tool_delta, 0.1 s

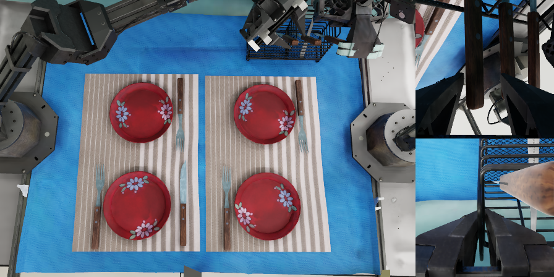R 325 675 431, 0 98 21, -100 0 1, 2. L 202 610 356, 65 74 -19, 69 -46 55, 32. Camera 799, 3 98 21, 100 -3 0

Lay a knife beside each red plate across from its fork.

R500500500500500500498 L504495513502500498501
